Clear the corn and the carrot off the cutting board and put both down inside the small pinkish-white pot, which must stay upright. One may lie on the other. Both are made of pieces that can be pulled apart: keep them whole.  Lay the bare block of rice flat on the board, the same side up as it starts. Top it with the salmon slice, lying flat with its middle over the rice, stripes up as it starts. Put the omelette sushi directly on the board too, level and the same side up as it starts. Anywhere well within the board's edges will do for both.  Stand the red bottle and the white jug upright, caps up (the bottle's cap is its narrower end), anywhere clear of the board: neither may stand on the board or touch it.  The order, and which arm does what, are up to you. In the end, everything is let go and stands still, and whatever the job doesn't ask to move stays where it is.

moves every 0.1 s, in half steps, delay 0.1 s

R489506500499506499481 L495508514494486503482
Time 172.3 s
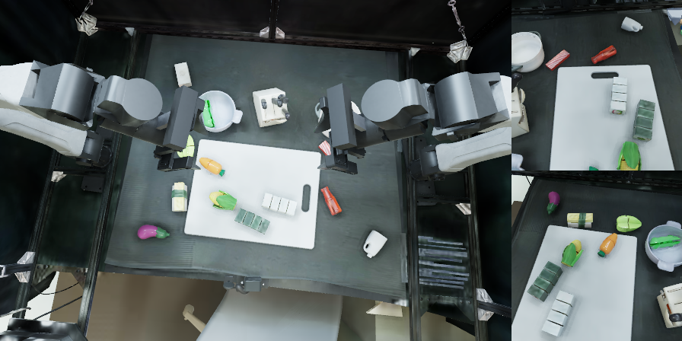C578 R533645289428569498496499600074 L474646289573567488483500401074

R476512502499510499482 L491518527487474505482
R458528501497516494493 L482534554481454509492
R441546499497522492508 L471554575476440514509
R423570494497526489500 L462576596474426519500
R416582493497528486500 L458588606472418521500
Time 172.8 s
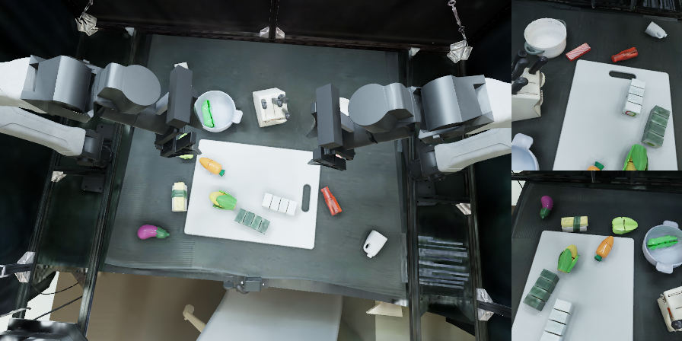C578 R526649288429571502504501600055 L471650299573569500510490401055

R411584496498530487500 L456590612471410519500
R408578496498532493500 L456588612469408518500
R408576496500534497500 L456582609469408515500
R409574495499534499500 L457580608471406514500
R406576495500534500500 L457586605472406515500
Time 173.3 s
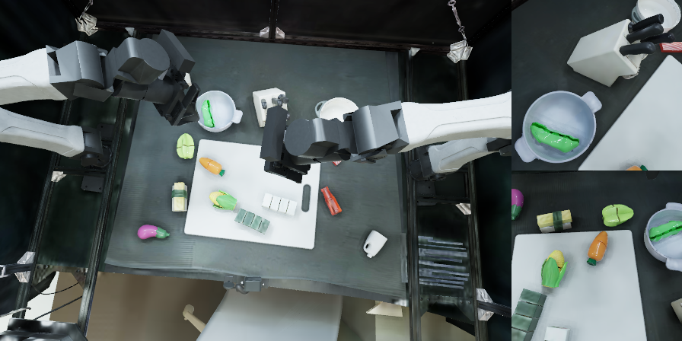C578 R512663287436576512518501598055 L463663321559577524559479422055

R408578496500534503500 L458592603471406517500
R412582495502532504500 L454596602472408518500
R415586492502532504500 L451594602474408516500
R423578491502528504500 L455584589478420515500
R433572492502524504500 L459576576481430512500
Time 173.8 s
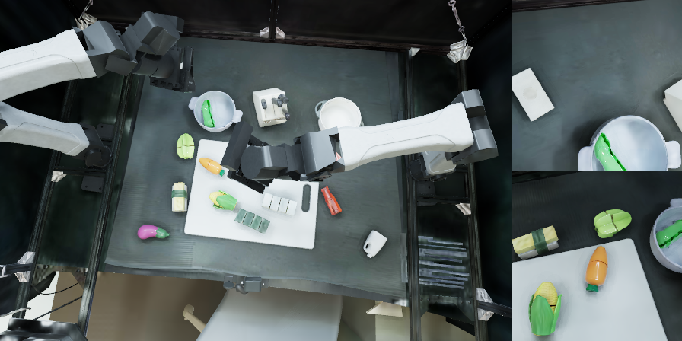C578 R495677285438575523535501594055 L455677343531587538594478473055

R452558496501518501500 L468560555485448510500
R465546497501514501500 L476546540489462509500
R477534498501510501500 L485530522493476504500
R489528498501506499500 L492516512497486503500
R494526497 L497508506499492501500
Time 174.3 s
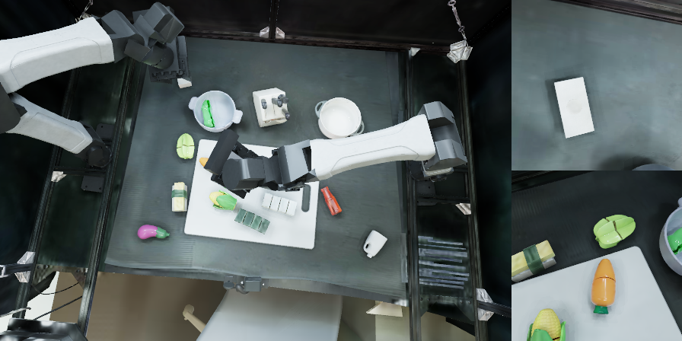C578 R487684285438574528543502590055 L450686352515591538598483502055

R497526497 L497508503
R499530499503504494500 L497508503
R500532497503504494500 L497508503
R503530497503502494500 L497508503
R504520498 L497506503
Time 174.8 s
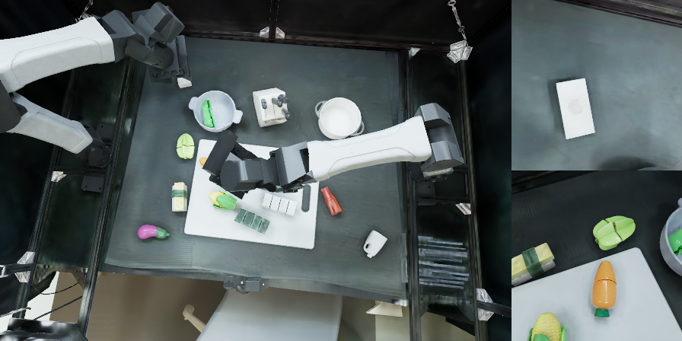C578 R486685284439574529544501590055 L450687353514591538598483504055

R503506500
hold
hold
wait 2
R493510507 L498508511499496501500
R482520513499502499500 L495516523496492504500
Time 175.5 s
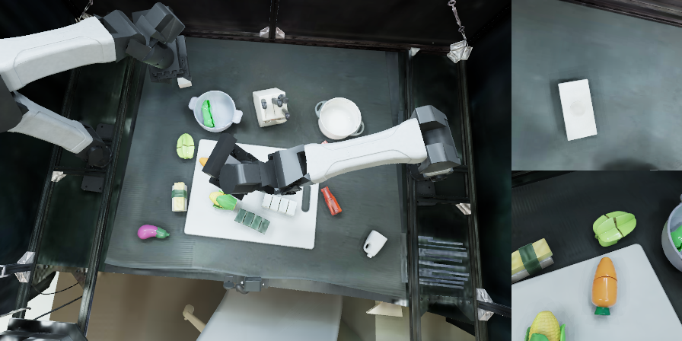C578 R486687284440574530545500590055 L450687353513592538599484505055

R464538527500506497500 L489532544492486509500
R446552534500508497500 L486542558489482512500
R439554545499510499500 L485550560486482512500
R441548549500510500500 L486552553486484512500
R450534541499508501500 L491546536489490509500
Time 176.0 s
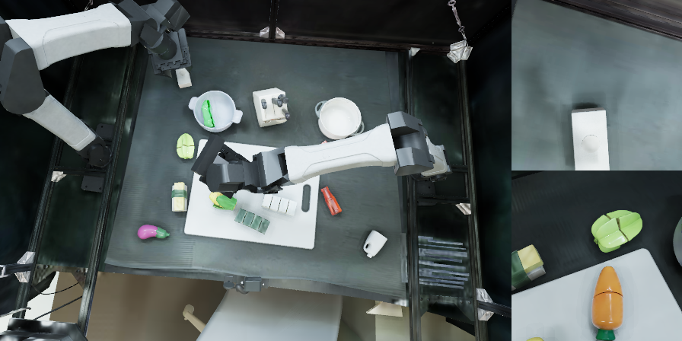C578 R478698289443575532548499588055 L447696364501595531598493519055

R457524531499506504500 L495542523490494507500
R468518522 L499532513492496506500
R474516519 L500528508492498506500
R475512518499502501500 L500520506494498503500
R478508518 L500516503494500503500
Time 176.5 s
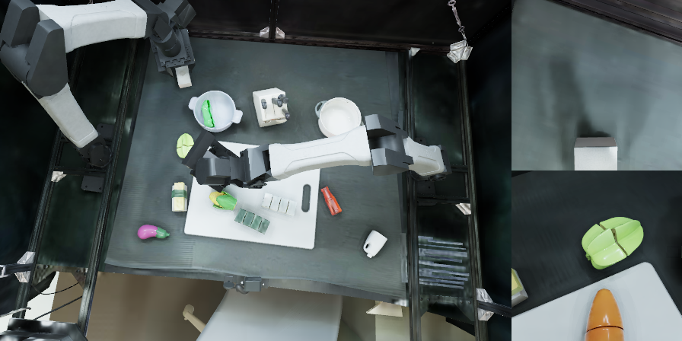C578 R473703292443575534550499586055 L446703368495596526597499522055

R485504516 L499510499
R493502513 L500506497
R498500511 L500502494
R497500509 L498502496
R499500510 L498502496
R499502510 L500502494
R499502510 L500502494
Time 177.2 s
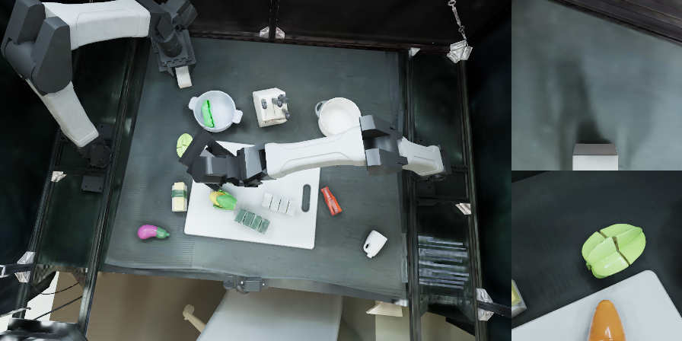C578 R470703293442574534551500586055 L446705368494597525597500523055

R500504506 L500502494
R503506500 L500502494
R506506497 L500502497
R505504494 L500502497
R504504496
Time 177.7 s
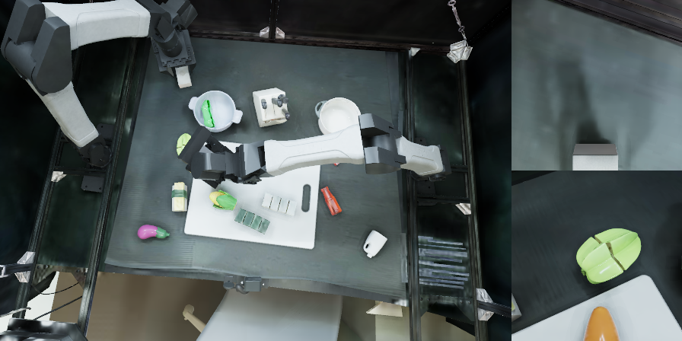C578 R470703294443575534551501586055 L446705368494597525597500523055

R503502497
hold
hold
R500500497500500500460 L499500499500500500461
R501500499500502500460 L499498499500500500461
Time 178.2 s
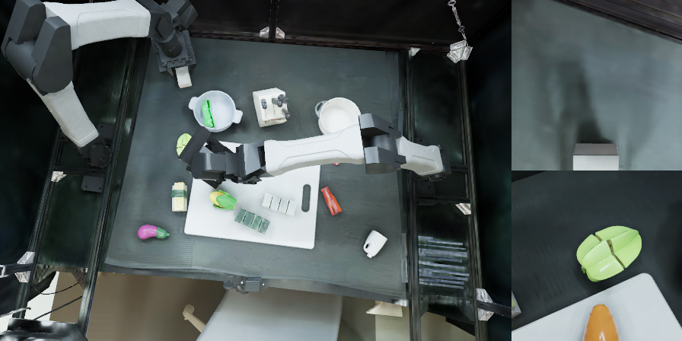C578 R470703294443575534551500586049 L446705368494597524597500523049

R500500500500502500472 L499498499500500500474
R500500500500502500483 L500498500500500500484
R499500501501502501484 L500498500501500501484
R499500501501502501484 L500498500501500501484
hold
R503488500 L501486499503500497490
R507478498500500503490 L501476496507500496490
R534462493497504500490 L504446487512508490490
R559448487496508499490 L504418479518516484490
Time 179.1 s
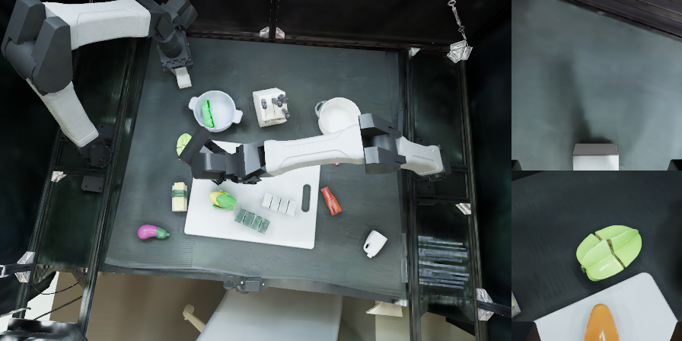C578 R471703294443575534551500586031 L446703368495597525597499523034

R604440479494512492490 L510386460526528478490
R632430473491516489490 L518372446530540476490
R647422468491518492490 L538388412526556481490
R653418468491520495490 L554408389521570484490
R659426473491522495490 L569454365511580497490
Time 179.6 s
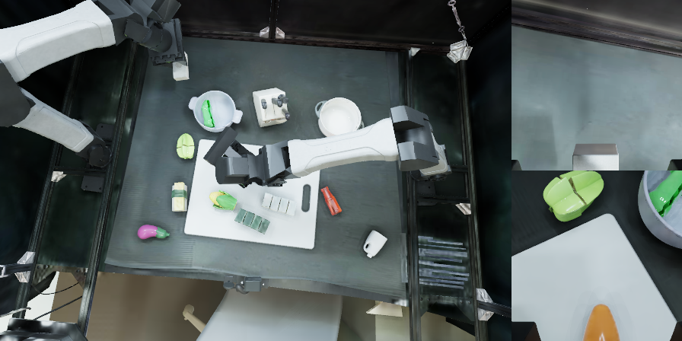C578 R496698290456583534558497582031 L453678358520588543598481494034

R662436479493524496490 L573488355503586508490
R663446502494530497490 L574508353500586514490
R665450523494534497490 L576510357502586515490
R649452560494548503490 L583502364503584511490
R637452587496558507490 L589494367506582508490
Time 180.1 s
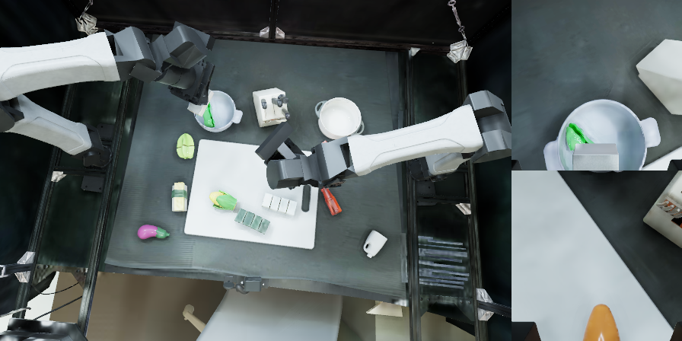C578 R525691289466587536568496573031 L468678331535589529582486445034

R623456618498572511490 L590492368506580505490
R616460630498580511490 L589494367506578505490
R615466629500584511490 L587506368506572505490
R613472625500584511490 L588516371507570507490
R608500607500574500490 L579548395507558512490
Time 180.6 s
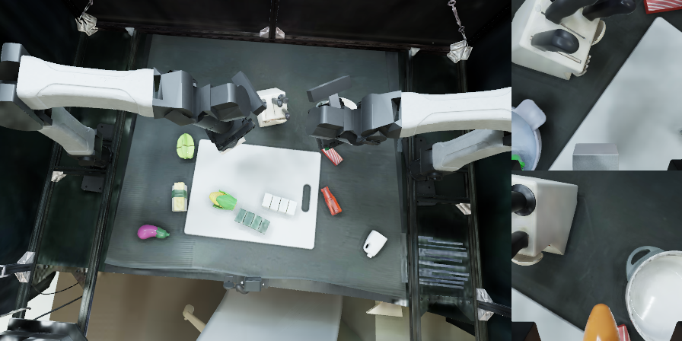C578 R549683315485587548596502528031 L490678300542590509539491408034

R599524593498562490490 L571574421508548518490
R577556555494540478490 L550590459506532522490
R560576529489524468490 L535592486505520524490
R541580506488512466490 L521576501503510520490
R532572495488506469490 L517558502502506513490
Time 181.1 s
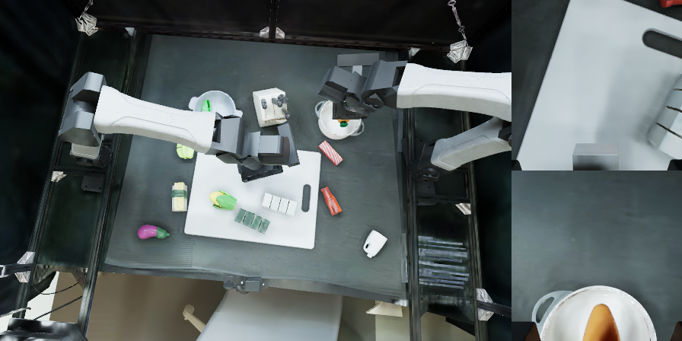C578 R562691328509589545599490500031 L500694289531595504519498402034

R524550495492504479490 L514542502500502508490
R520536497495504485490 L513532504
R515524498497504492490 L513524504500500503490
R514518500498502493490 L511520502
R510508501 L511512502
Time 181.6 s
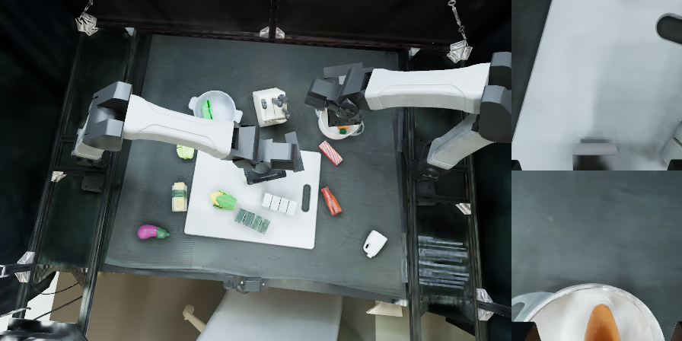C578 R565701326523589540597475500031 L501702289525597505518500402034

R509504503 L510506501
R509502503 L510502501
R509500503 L510502501
R507500501 L510502501
R509500503 L510502501
R507500501 L509502503
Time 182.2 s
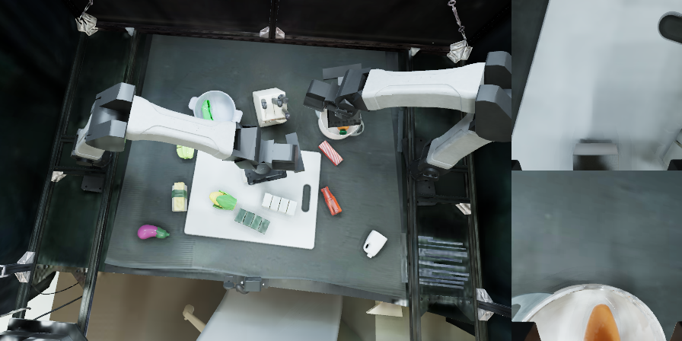C578 R566702326524589539596473500031 L502703289524597505518500402034

R504498501 L507502501
R500496503 L504502501
R496494504
R496494504
R494494503
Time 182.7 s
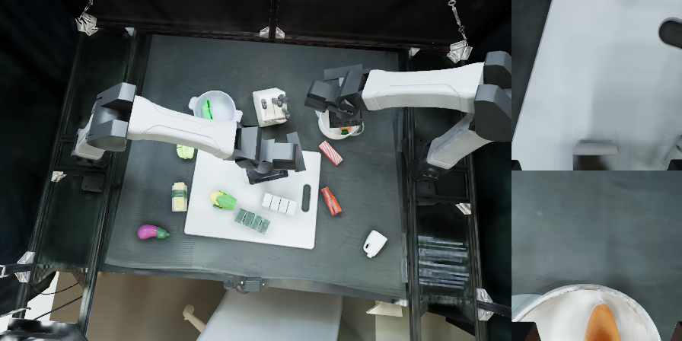C578 R567702326526589539596472500031 L503703289526597505518500402034

R494494503
R496496502
hold
hold
hold
R499500499500500500514 L499500499500500503524
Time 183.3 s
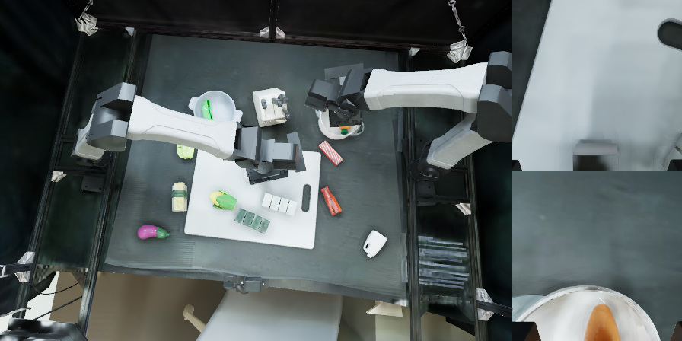C578 R567702326524589539596474500031 L503703289526597505518500402034

R499500499500500500513 L500500500500500503524
R500498500500500500511 L500500500500500503521
L494498500
R497490500502500504500 L489490500500500500500
R496480502503500508500 L487480499
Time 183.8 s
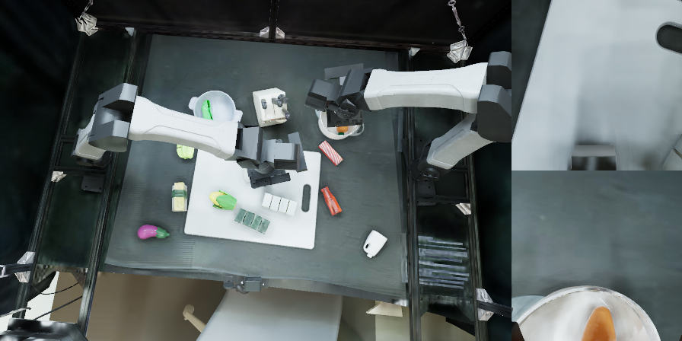C578 R567702327524589540597474499042 L503703289525597504518500402057

R489456500508500521500 L484454499501514493500
R484438499509500528500 L477430498502528489500
R476426464499492542500 L459404497505552483500
R468424429485484551500 L447388495508568477500
R471448382466470548500 L422404496512582481500
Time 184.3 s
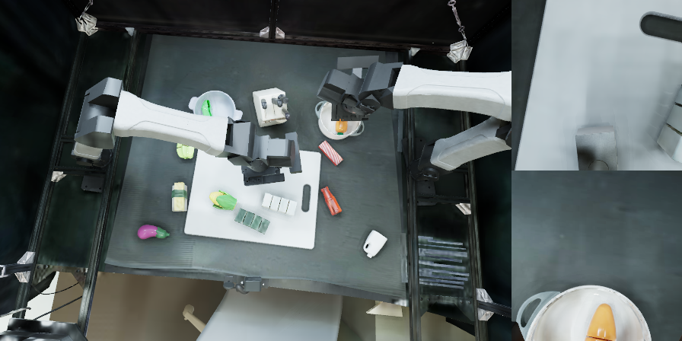C578 R563688325503589545600497500042 L498694290530595501500501400057

R472474351455458540500 L408428493514592485500
R480502334444450525500 L394466491517598491500
R486516328440448515500 L387490493518600495500
R487516326437446506500 L387502495517600494500
R487514326434446501500 L391502494515600490500
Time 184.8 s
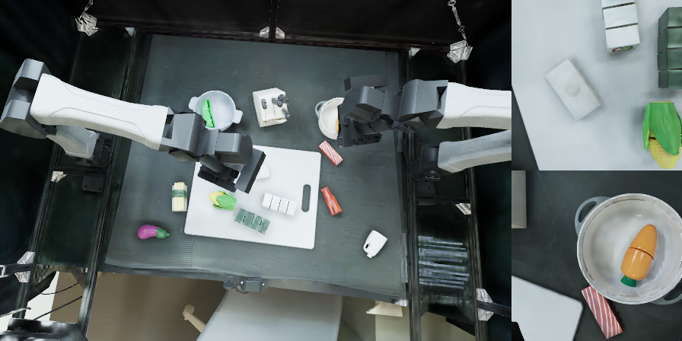C578 R560684301477595521596519521042 L478686290530595492452508412057

R489514331436446492500 L394502494512596484500
R492520336437448482500 L394506494511594480500
R494522354446454479500 L408508496508580480500
R489512374451462482500 L422510496506568479500
R484500406463472490500 L449506493504550481500
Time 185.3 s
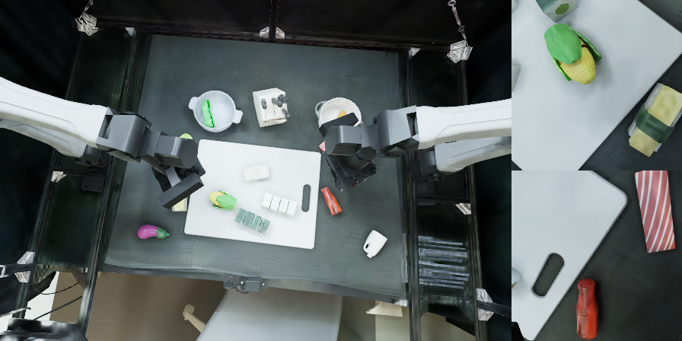C578 R559688273486597482588521542042 L454688290528594482415516451057

R483498427471478492500 L462506494502538483500
R489496454480484495500 L483504495501524487500
R492498471486490498500 L493504496500514492500
R494498480490492499500 L500504494500508494500
R495500485493494499500 L500504494498504496500
